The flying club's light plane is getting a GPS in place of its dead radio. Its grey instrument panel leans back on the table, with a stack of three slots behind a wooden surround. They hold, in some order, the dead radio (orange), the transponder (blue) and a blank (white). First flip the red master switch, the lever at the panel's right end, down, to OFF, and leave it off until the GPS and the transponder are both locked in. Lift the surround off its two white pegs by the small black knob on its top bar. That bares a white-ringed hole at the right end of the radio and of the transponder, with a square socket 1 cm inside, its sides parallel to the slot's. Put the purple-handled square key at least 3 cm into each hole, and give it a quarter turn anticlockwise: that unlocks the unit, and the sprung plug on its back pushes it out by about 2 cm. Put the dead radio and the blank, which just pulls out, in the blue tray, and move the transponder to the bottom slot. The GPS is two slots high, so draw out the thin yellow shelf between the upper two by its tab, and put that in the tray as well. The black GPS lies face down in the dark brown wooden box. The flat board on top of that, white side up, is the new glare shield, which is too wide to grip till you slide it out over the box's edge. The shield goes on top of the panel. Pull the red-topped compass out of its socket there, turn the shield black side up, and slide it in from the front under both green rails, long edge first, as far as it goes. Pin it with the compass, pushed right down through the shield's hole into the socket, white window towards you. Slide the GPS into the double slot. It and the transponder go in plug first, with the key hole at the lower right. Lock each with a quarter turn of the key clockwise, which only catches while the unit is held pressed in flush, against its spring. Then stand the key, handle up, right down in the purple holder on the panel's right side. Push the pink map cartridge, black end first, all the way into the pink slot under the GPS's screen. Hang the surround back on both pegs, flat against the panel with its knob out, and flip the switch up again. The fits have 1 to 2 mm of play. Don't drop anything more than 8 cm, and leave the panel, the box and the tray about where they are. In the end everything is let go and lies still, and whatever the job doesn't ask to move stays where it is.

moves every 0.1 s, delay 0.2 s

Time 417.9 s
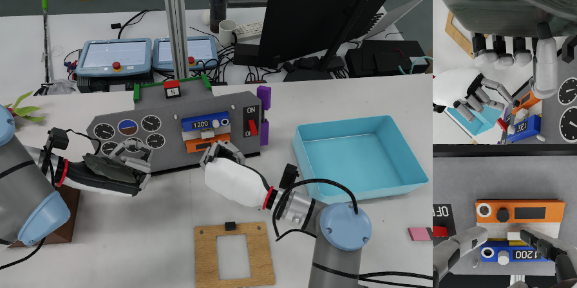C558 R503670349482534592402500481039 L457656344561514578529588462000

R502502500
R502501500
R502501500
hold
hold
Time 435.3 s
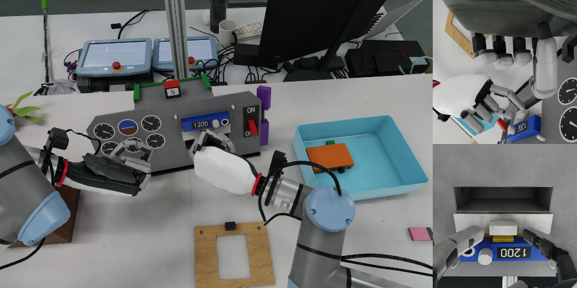C558 R495667357480534592402500478048 L457656344561514578529588462000

hold
hold
hold
R500499501500500500460
R500499501500500500460
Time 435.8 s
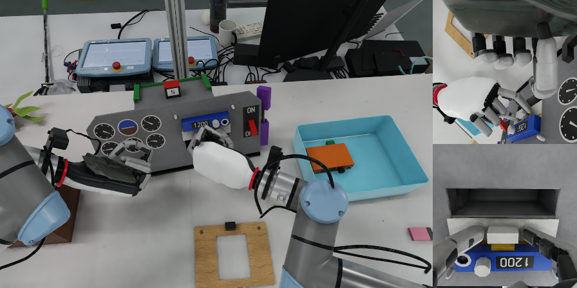C558 R495668360480534592402500478048 L457656344561514578529588462000

R500500500500500500471
R499500500500500501472
R499500500500500501472
R499499500500500501472
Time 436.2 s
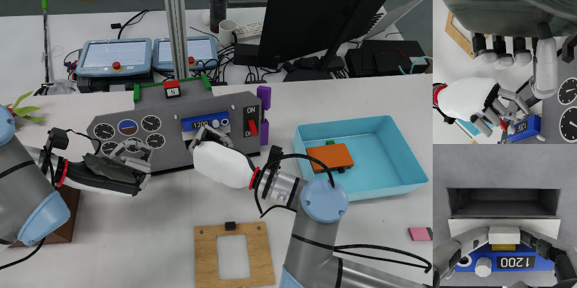C558 R495668360480534592402500478036 L457656344561514578529588462000

hold
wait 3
R500497494
R502495489
R503495485
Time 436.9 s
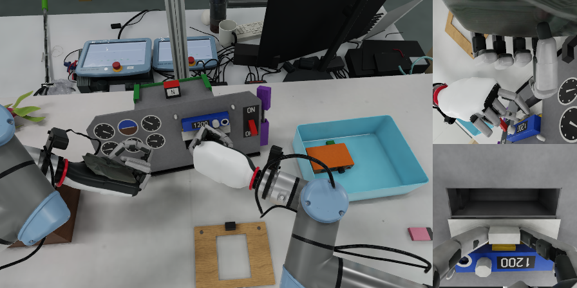C558 R495667360480534592402500478036 L457656344561514578529588462000

R503496485
R503496485
R503496485
R502497486
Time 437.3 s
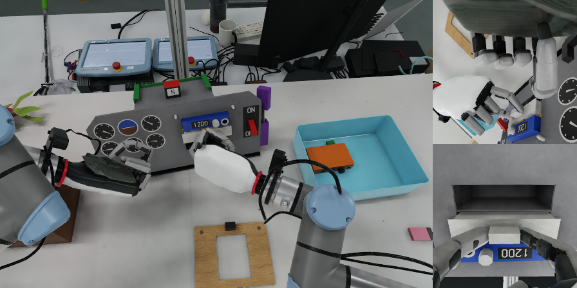C558 R496665356479534592402499478036 L457656344561514578529588462000

R502497487
R502497488
R502497489
R502498490
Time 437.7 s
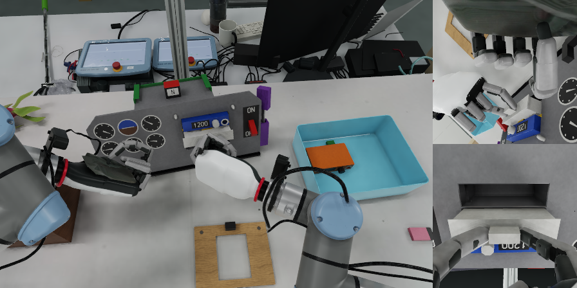C558 R497664352480534592402499478036 L457656344561514578529588462000

R502498491
R502498491
R502498492
R502498493
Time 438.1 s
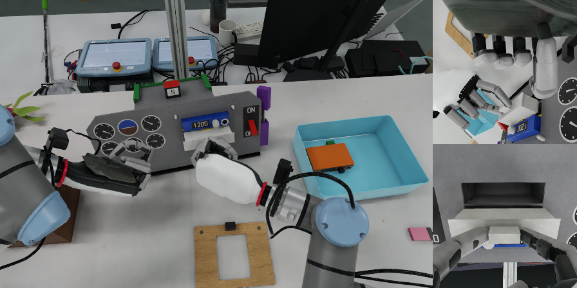C558 R497663348479534592402499478036 L457656344561514578529588462000

R502499494
R501499495
R501495493
R502490492
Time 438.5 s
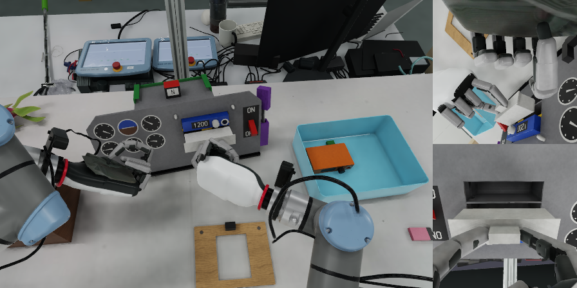C558 R498662346479534592402499478036 L457656344561514578529588462000

R502489491
R502494495
R501499497
hold
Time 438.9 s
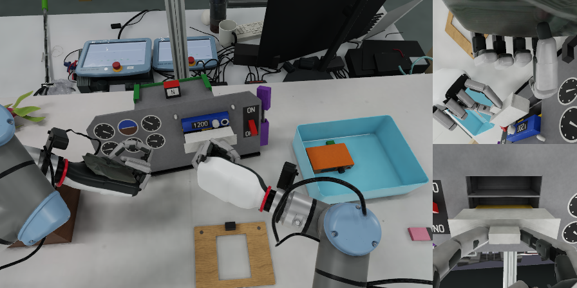C558 R498658344479534592402499478036 L457656344561514578529588462000

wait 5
R508494496496498500490
R529481484488493500490
R550469470480489500490
R551471468481490499490
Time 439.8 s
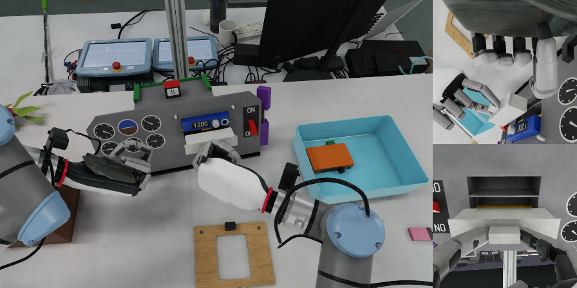C558 R499658343479535591402499478036 L457656344561514578529588462000

R529485481489494499490
R509497495497498500490
R501501502
R501501501
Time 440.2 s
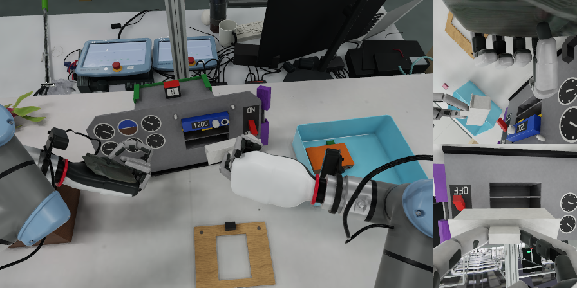C558 R514649333469553579406494467036 L457656344561514578529588462000

hold
R511502504499501498490
R540505512495502496490
R580508521491503492490
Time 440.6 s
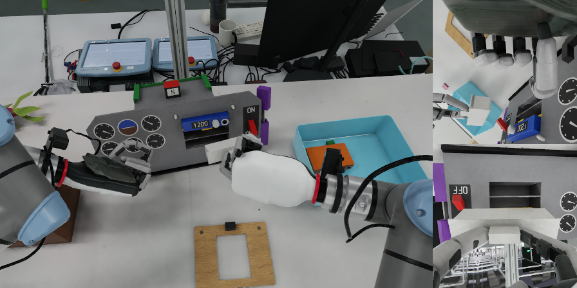C558 R514649334469552579406494467036 L457656344561514578529588462000

R618508524485505490490
R641507517482508489490
R650504503479512490490
R642502489480513491490
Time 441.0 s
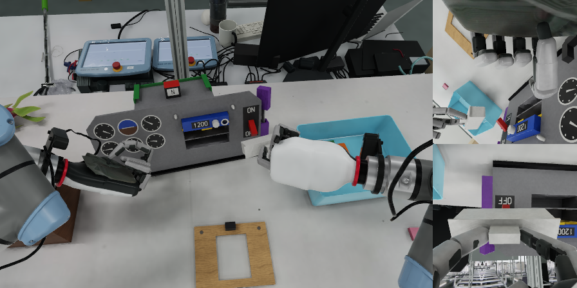C558 R544652341478565573404499472036 L457656344561514578529588462000

R615499481482512494490
R575499483488508497490
R534498491494504499490
R508498498
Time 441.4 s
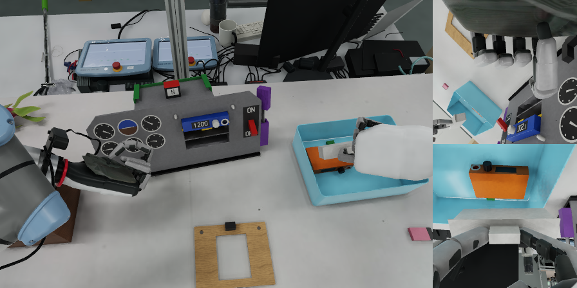C558 R591653338495582557401504486036 L457656344561514578529588462000

hold
hold
hold
R498517497495500501490
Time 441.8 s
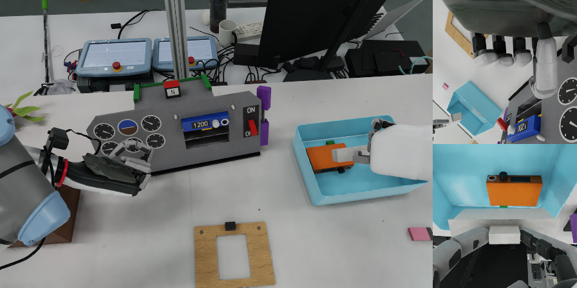C558 R596653337497584555401504488036 L457656344561514578529588462000

R497554489483499502490
R497586478471498502490
R498579477473498501490
R499541485485499501490
R499512495496500500490
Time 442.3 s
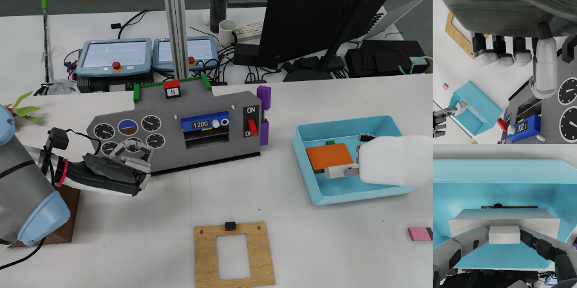C558 R595672332495594535401500486036 L457656344561514578529588462000

hold
hold
hold
hold
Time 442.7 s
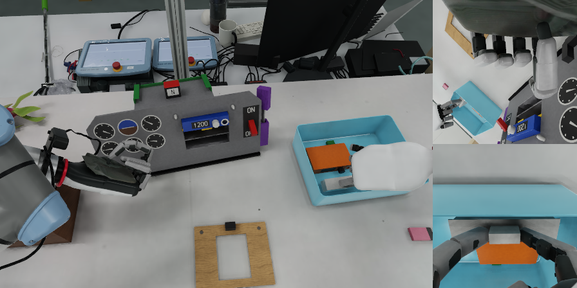C558 R595679330495596527401499486036 L457656344561514578529588462000

R499502500
R500504500
R500506500
R501507500
R501508500
R501508500
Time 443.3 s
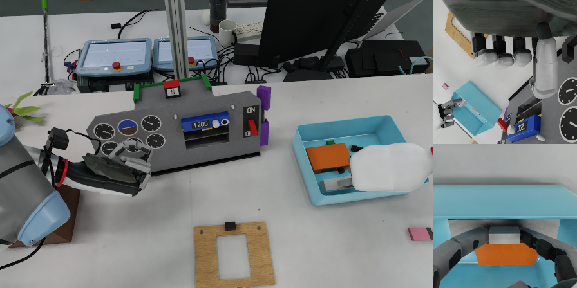C558 R595680330495596527401499486036 L457656344561514578529588462000

R501508500
R501508500
R501505500
R501503500
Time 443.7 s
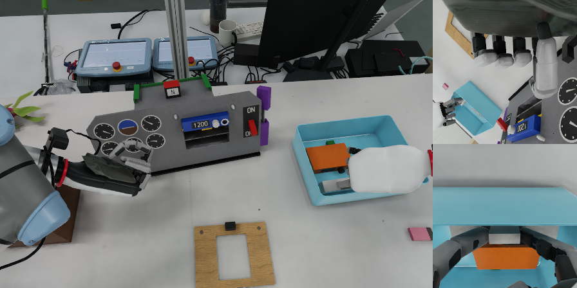C558 R595682330495596527401499486036 L457656344561514578529588462000

R501501500499500500530
R501501500499500500530
R501501500499500500528
R501500500500500500508
